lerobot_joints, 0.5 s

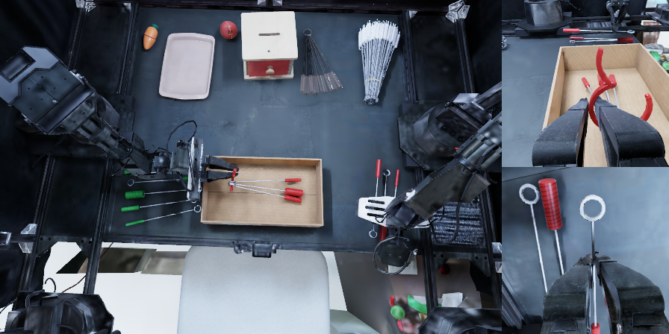R joints 51 0 37 0 52 -32, -229 -283 58, -1 -1 -100, 14 99 -1, 1. L joints -38 24 57 -40 -78 6, -139 75 95, 0 -100 -10, -100 0 1, 5. Camera -312 20 831, 25 2 -97, 4 -100 -1
{"right_j1.pos": 50.7, "right_j2.pos": -0.3, "right_j3.pos": 36.9, "right_j4.pos": 0.2, "right_j5.pos": 52.0, "right_j6.pos": -31.8, "right_grip.pos": 1, "left_j1.pos": -37.8, "left_j2.pos": 24.3, "left_j3.pos": 56.6, "left_j4.pos": -40.1, "left_j5.pos": -78.4, "left_j6.pos": 6.1, "left_grip.pos": 7}

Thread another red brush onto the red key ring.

{"right_j1.pos": 33.9, "right_j2.pos": 3.9, "right_j3.pos": 17.2, "right_j4.pos": -3.4, "right_j5.pos": 58.7, "right_j6.pos": -5.0, "right_grip.pos": 0, "left_j1.pos": -37.8, "left_j2.pos": 24.3, "left_j3.pos": 56.6, "left_j4.pos": -40.1, "left_j5.pos": -78.4, "left_j6.pos": 6.1, "left_grip.pos": 0}
